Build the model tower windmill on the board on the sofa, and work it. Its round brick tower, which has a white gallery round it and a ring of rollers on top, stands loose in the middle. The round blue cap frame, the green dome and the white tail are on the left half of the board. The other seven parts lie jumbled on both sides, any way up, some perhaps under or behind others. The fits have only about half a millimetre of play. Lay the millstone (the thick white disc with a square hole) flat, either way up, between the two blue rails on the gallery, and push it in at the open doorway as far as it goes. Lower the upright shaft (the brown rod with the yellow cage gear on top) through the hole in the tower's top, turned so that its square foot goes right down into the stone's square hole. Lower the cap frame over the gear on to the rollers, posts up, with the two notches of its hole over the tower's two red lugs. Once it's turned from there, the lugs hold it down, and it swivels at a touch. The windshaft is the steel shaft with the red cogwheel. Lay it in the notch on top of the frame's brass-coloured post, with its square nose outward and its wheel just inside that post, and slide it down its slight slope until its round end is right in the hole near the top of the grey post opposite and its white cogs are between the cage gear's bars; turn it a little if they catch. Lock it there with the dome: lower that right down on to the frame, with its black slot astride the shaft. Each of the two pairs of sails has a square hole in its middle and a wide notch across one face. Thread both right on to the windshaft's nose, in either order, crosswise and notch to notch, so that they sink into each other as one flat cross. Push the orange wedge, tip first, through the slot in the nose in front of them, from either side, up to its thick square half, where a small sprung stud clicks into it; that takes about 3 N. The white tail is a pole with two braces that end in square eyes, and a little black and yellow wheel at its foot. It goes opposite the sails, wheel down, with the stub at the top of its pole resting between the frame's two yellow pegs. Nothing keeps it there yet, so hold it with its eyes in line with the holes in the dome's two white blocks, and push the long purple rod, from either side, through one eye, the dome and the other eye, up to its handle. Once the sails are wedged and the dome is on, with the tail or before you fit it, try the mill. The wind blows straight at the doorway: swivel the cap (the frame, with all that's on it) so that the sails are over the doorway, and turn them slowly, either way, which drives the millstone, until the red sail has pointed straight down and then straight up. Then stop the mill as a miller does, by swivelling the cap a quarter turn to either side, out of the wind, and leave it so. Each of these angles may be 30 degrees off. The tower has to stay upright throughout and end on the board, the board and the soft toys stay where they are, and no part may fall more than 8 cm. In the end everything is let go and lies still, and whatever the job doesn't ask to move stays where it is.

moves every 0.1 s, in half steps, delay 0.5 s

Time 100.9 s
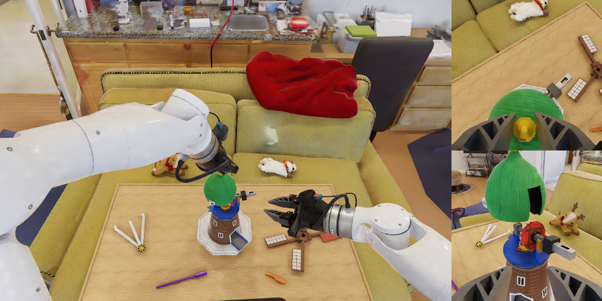C543 R531673377419534547549500587034e622633270 L499652393528587541582500443016e431567302

L508500502
L504498500
L503498501
L503498501
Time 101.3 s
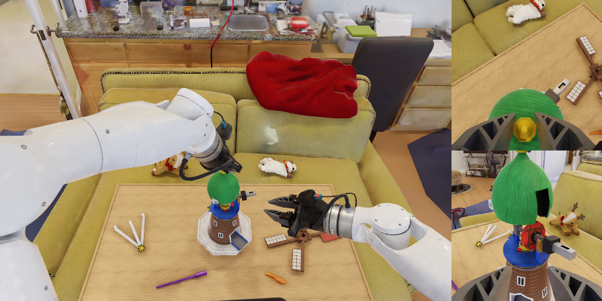C543 R531673377419534547549500587034e622633270 L501652395529587541582500442016e434567303

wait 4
L500510500
L500520500
L498524501
L496518500
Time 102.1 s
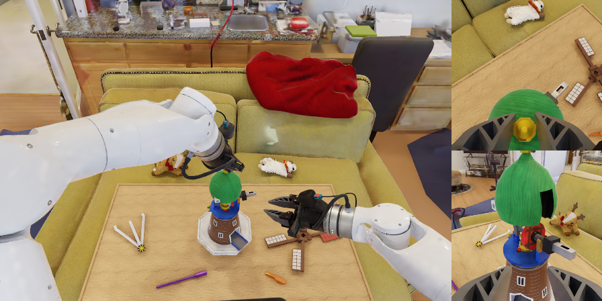C543 R531673377419534547549500587034e622633270 L502652395529587541581500442016e435567304

L496514500
L497516499
L496518500
L496520500
L496516500
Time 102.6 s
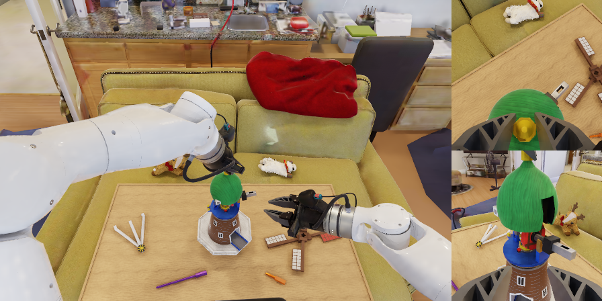C543 R531673377419534547549500587034e622633270 L503654395529586541581500442016e435568305

L496512497
L497506499
L496502500
L496502500
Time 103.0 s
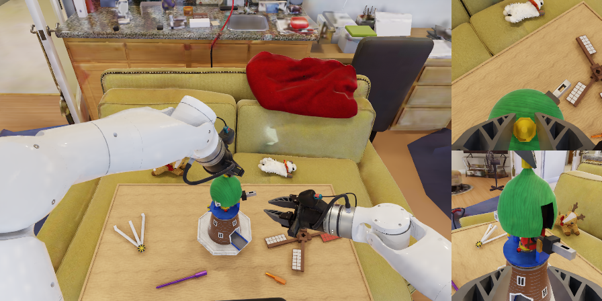C543 R531673377419534547549500587034e622633270 L503657396529586541581500442016e435569306

L496502500
hold
hold
hold
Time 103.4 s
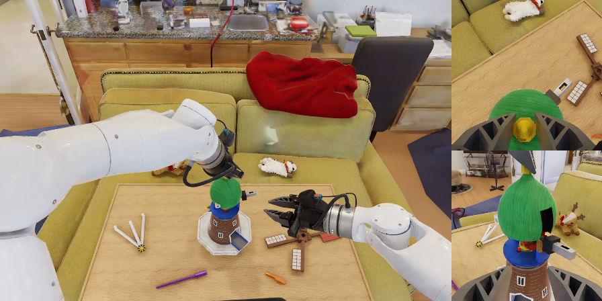C543 R531673377419534547549500587034e622633270 L503659395529587541581500442016e434569306

L500504500
L500506500501500497490
L500510500
L499510498
L501512497
L500514500
L500516500
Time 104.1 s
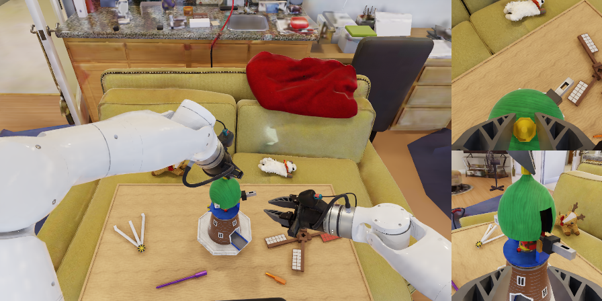C543 R531673377419534547549500587034e622633270 L502659396529586541581500442016e434569306

L499516498
L499520498
L500500500500500500490
L500500500
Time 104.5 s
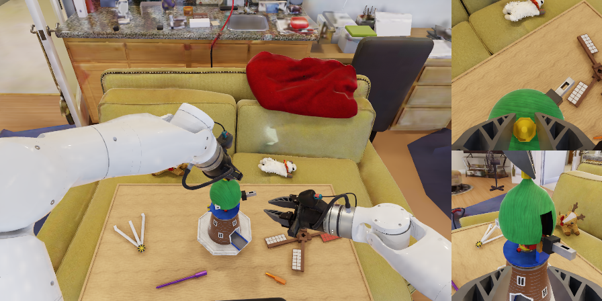C543 R531673377419534547549500587034e622633270 L502660396530586541581499442016e434570306

hold
hold
hold
L502496499502500499490
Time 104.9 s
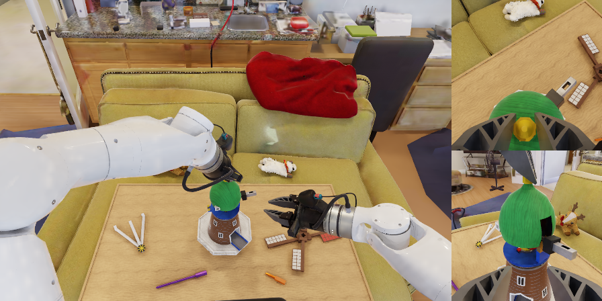C543 R531673377419534547549500587034e622633270 L502662396530586542581499442016e433571307

L503494496504500500490
L501494497
L502496499
hold
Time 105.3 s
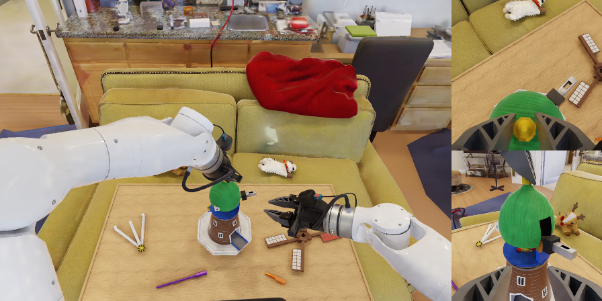C543 R531673377419534547549500587034e622633270 L502662396530586542581499442016e433571307

hold
hold
hold
L500500500
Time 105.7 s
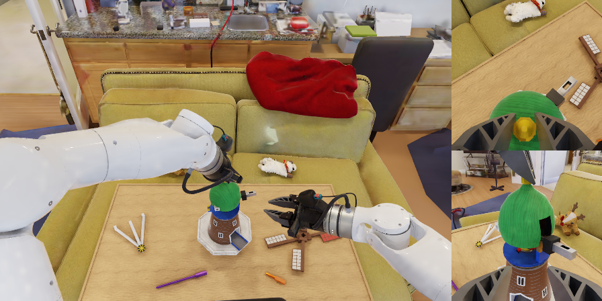C543 R531673377419534547549500587034e622633270 L502662396530585543581501442016e433570307

L500504500
L500506500
L500508500
L499514498
L499520498
L497518499
L497518499
L499518498
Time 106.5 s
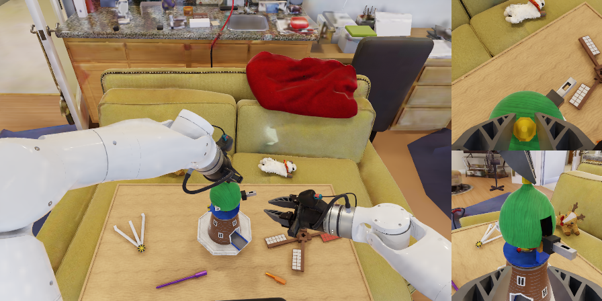C543 R531673377419534547549500587034e622633270 L503662396530585543581501442016e433570307

L499516498
L499518498
L497520499
L499518498
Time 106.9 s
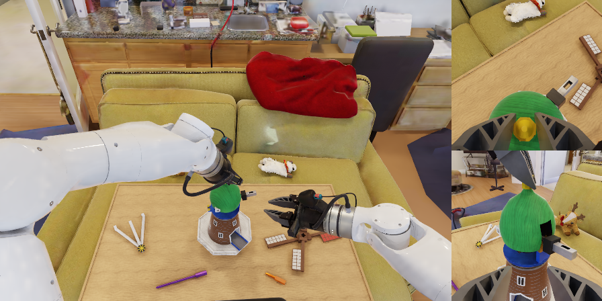C543 R531673377419534547549500587034e622633270 L503664396530585544581501442016e433571307

L499518498
L499520498
L499518498
L499516498
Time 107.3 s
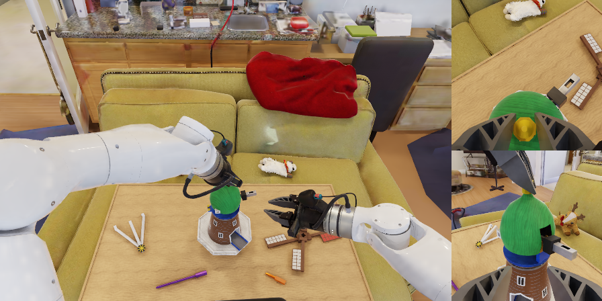C543 R531673377419534547549500587034e622633270 L503666396531585544581501442016e433572308

L499516498
L499514498
L499508498
L499506498
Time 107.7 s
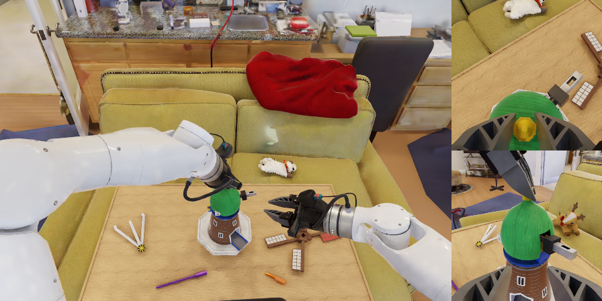C543 R531673377419534547549500587034e622633270 L503669396531585544581500442016e433573309

L499506498e493508504
L499506498
hold
hold
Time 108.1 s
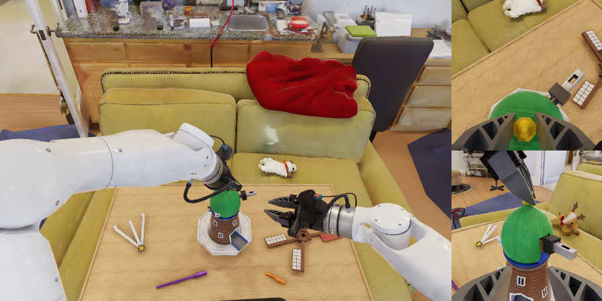C543 R531673377419534547549500587034e622633270 L503670396531585544581500442016e433573309

hold
L500500500499500498507
hold
hold
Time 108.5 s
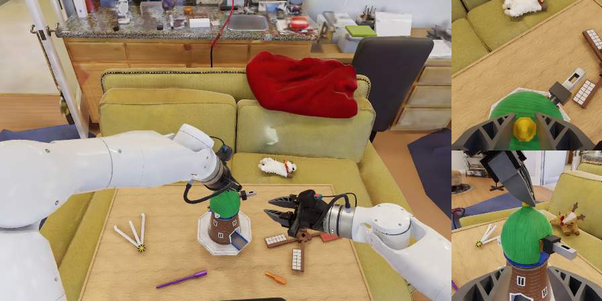C543 R531673377419534547549500587034e622633270 L503671396530585544581501442016e432574310

hold
hold
L502500499500514500500
L502500499501530502500
L500500500500536500500
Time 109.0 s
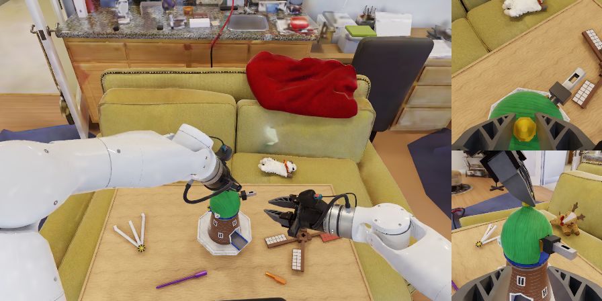C543 R531673377419534547549500587034e622633270 L502671396531585543581500442016e432574310

L498500501499534498500
L499500503499534498500
L501500502500534500500
L501500502500536500500e494524515
L501500502500536500500e498526517
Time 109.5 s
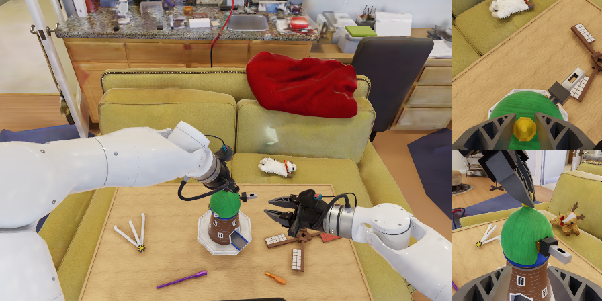C543 R531673377419534547549500587034e622633270 L503671395536585539572501430016e431576310

L501500502501534497500
L501500502501534497500
L501500502499536498500
L501500502500536500500
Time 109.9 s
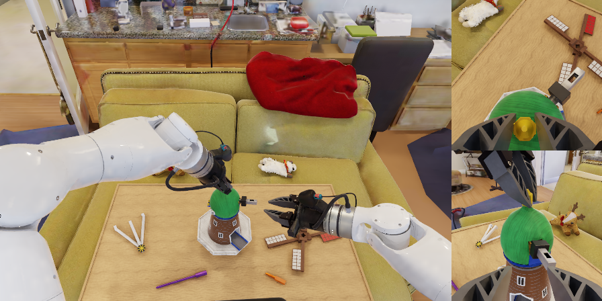C543 R531673377419534547549500587034e622633270 L503671395545585528551501414016e429579312

L501500502500536500500
L501500502500536500500
L502502503500522500500
L502502503
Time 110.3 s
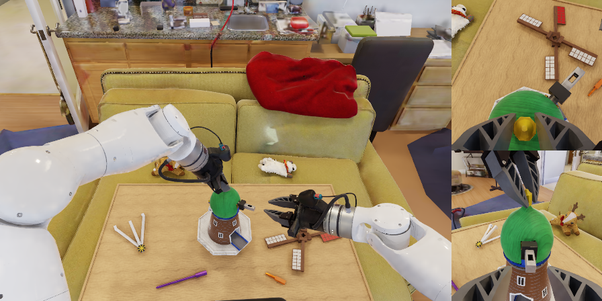C543 R531673377419534547549500587034e622633270 L503671395551585515527501404016e431583316

hold
hold
hold
L501498502502500499514
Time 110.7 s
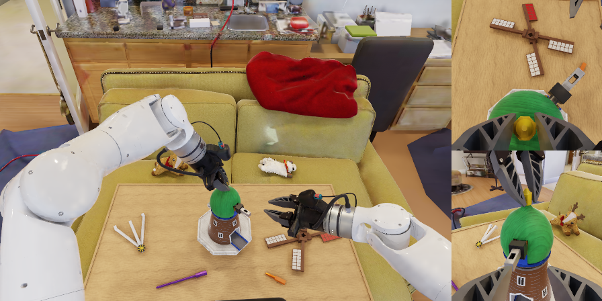C543 R531673377419534547549500587034e622633270 L503670394553585502503500400016e436588320

L501498502502500499514
L500500500500500500510
hold
hold
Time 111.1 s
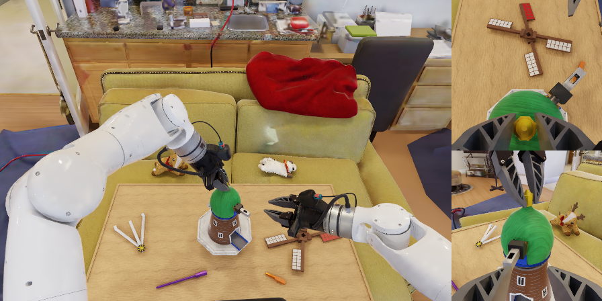C543 R531673377419534547549500587034e622633270 L503671394553585501501500400016e437589321

hold
hold
L491480500
L481460499
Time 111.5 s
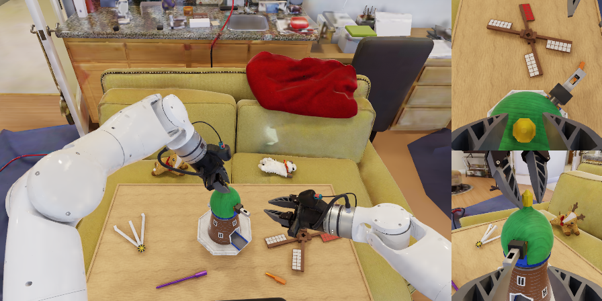C543 R531673377419534547549500587034e622633270 L504671394553585501501500400029e437589321

L474448503
L472448504
L481470504
L491488505
L496502500
L496502500
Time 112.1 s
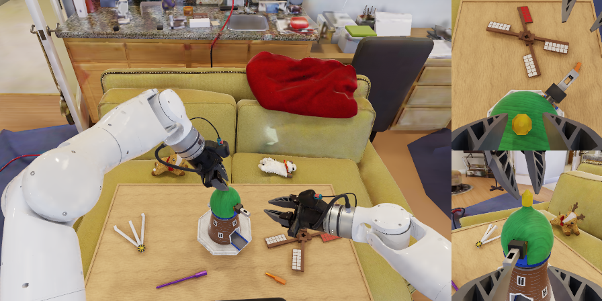C543 R531673377419534547549500587034e622633270 L502666394554584500500500400029e436588320

L496502500
L496502500
hold
hold
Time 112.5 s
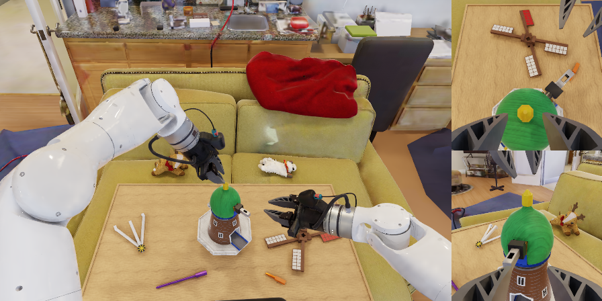C543 R531673377419534547549500587034e622632270 L499661394553584501501501400029e435586318

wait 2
R511514503491512496500
R519530505483524494500
R522538502479528491500
R522540502478528489500
R520538503480528488500
R518534504481526490500
R518534504479526491500
R518530508482528492500
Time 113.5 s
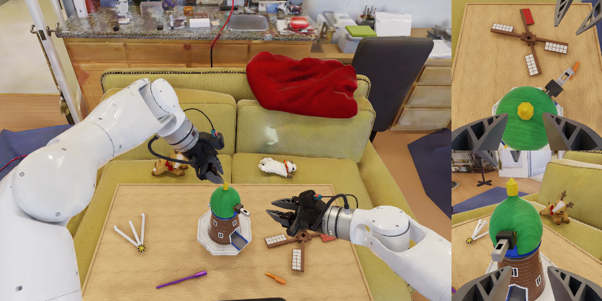C543 R534677378425541553559505580034e623629270 L499661394553585501501501400029e435586318

R517526509482528492500
R516528507480528493500
R518530508482528492500
R523538508482528492500
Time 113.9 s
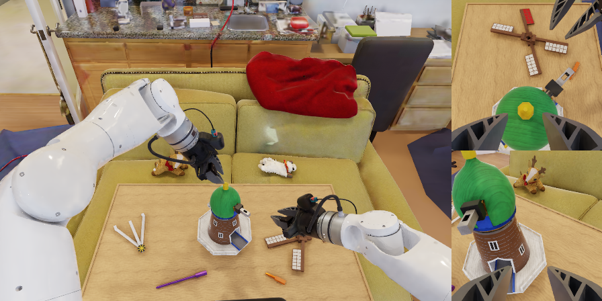C543 R540686379441556559575511565034e623628269 L499661394553585501501501400029e435586318

R526540510480528493500
R532544512479530491500
R533544514480530493500e478526542
R531546510480528493500e481512545
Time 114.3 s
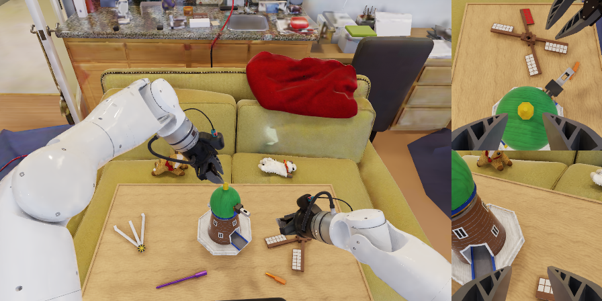C543 R545694381459568561588513545034e621638272 L499661394553585501501501400029e435586318

R542550513480528488500
R540552514481528490500
R525534509488516495500
R524530510489514497500e493494524
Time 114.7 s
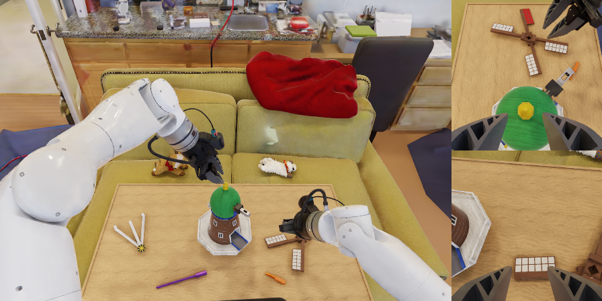C543 R552703382477579556597512523034e615649277 L499661394553585501501501400029e435586318

R530534509488518495500e491492530
R534534508487518493500
R516520505492510498500
R513516507494508497500
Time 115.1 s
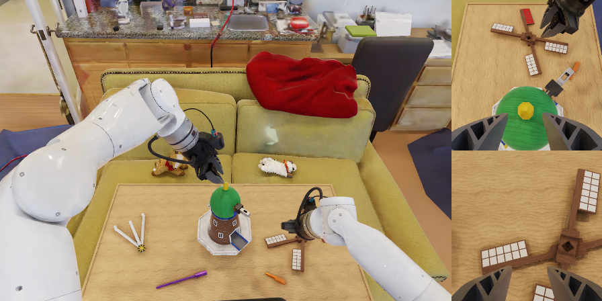C543 R559712384492587549600508504034e611653285 L499661394553585501501501400029e435586318

R515518503494510497500
R514518504494510497500e496488518
R513514502494508497500e501482518
R515510503495506496500
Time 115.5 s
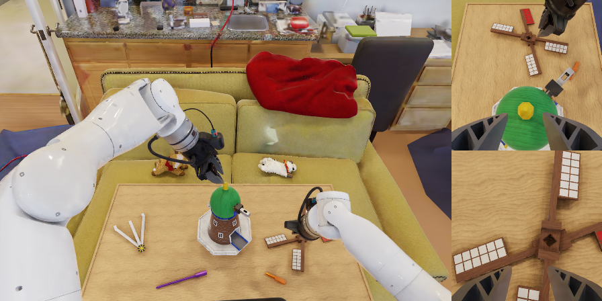C543 R565719386500591541600504491034e609653290 L499661394553585501501501400029e435586318

R516510505496506497500
R511512503495506498500
R510512501496506497500
R505508502e503488510
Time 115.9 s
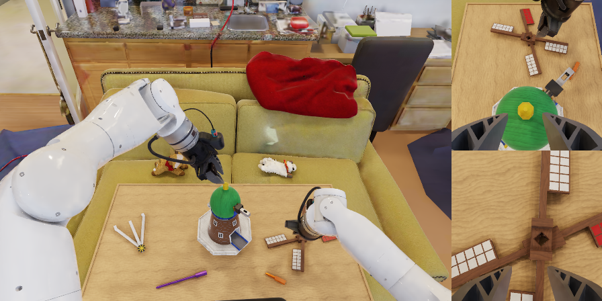C543 R567723386504593537599502485034e607653293 L499661394553585501501501400029e435586318

R503506501e504486507
R505500502
hold
hold
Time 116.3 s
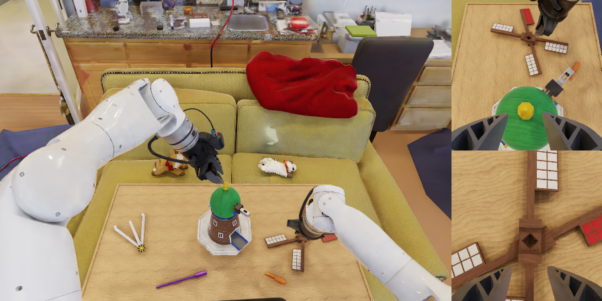C543 R570725387507594534598500481034e606652295 L499661394553585501501501400029e435586318

hold
hold
hold
hold
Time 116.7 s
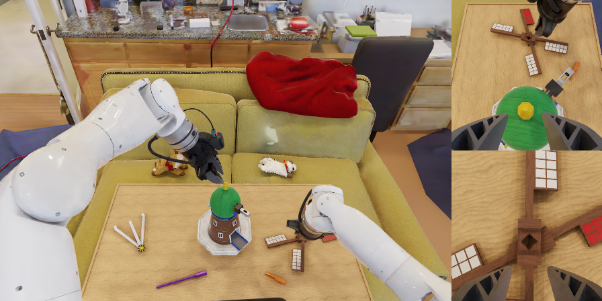C543 R570725387508594534598499480034e606651297 L499661394553585501501501400029e435586318

hold
R503518505484502504500
R503532510472502507500
R503524514478502505500
R500518512490500503500e488482527
R501520506e498480517
R505520504497500499500
R505516504
R499514503
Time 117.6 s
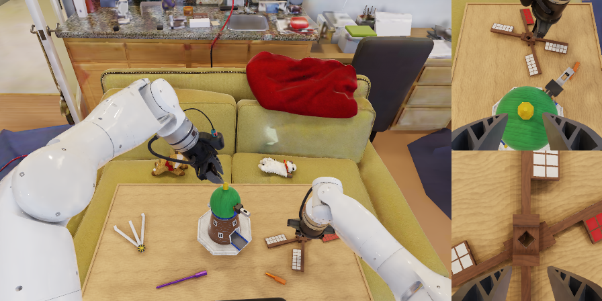C543 R571730388505597522598499479034e602651301 L499661394553585501501501400029e435586318

R497514502498498501500
R498518501e495488512
R498516501496500500500e496484514
R503506501497500499466
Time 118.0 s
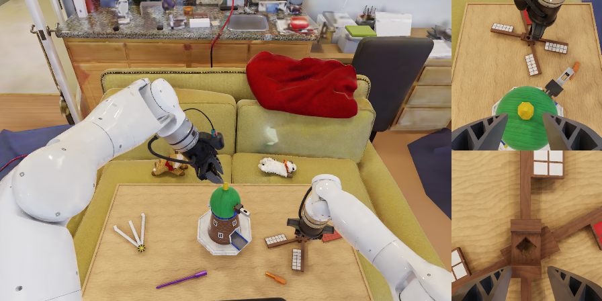C543 R571733389504598519598500479034e600649305 L499661394553585501501501400029e435586318

R499498503500500500466
R497500499500500500475
R500500500500500500475
R500500500500498500475
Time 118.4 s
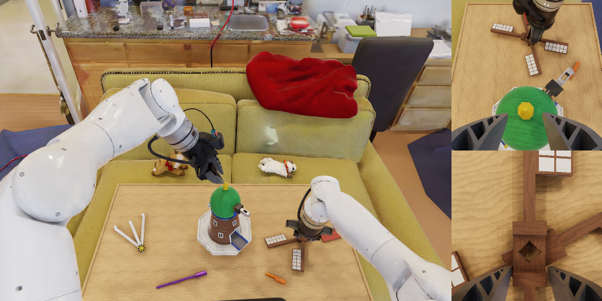C543 R571736389503598517598500479034e599649306 L499661394553585501501501400029e435586318

hold
hold
hold
hold
R492452498504500503490
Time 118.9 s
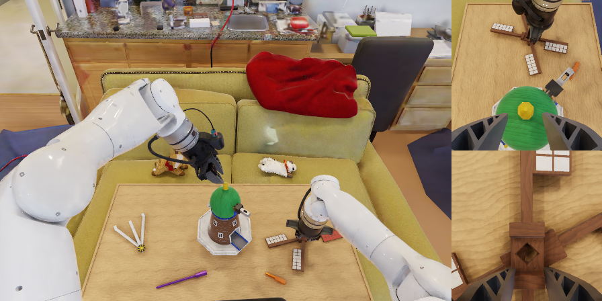C543 R571737390503599517598500479026e599648307 L499661394553585501501501400029e435586318

R485406494508498507490
R470402499522496515490
R458428494530494520490
R452450479531492522490
R451450477531492522490
R453448478531492522490
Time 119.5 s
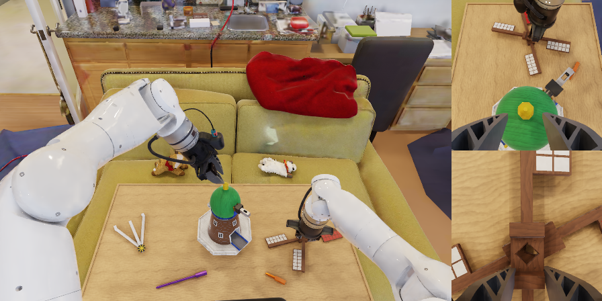C543 R570732388502599517598501479026e602646305 L499661394553585501501501400029e435586318

R452448479529492523490
R453454478528492521490
R453456478528492521490
R451462474528492521490
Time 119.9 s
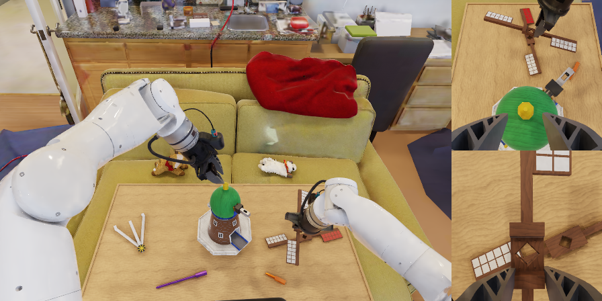C543 R562717387487592537597519485026e612640294 L499661394553585501501501400029e435586318

R454464475531494522490
R453468473529492523490
R453474469526492522490
R453476473528492521490
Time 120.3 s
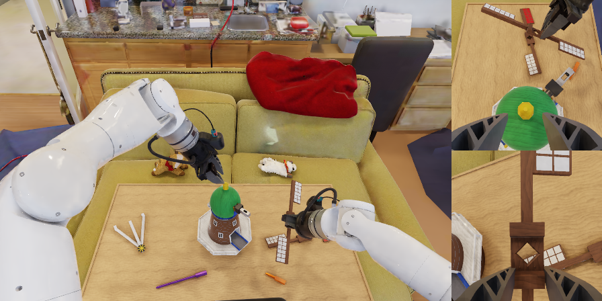C543 R552706384471578555593537496026e620634281 L499661394553585501501501400029e435586318

R450482473525492520490
R452486472526494522490
R451484474526492522490
R468500479512494514490
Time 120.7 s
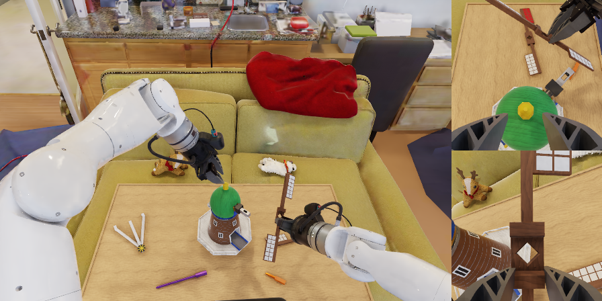C543 R542696381456557569585552511026e623627273 L499661394553585501501501400029e435586318

R477498488513498511490
R472486490519496514490
R468494483515494515490
R484500493508498507490
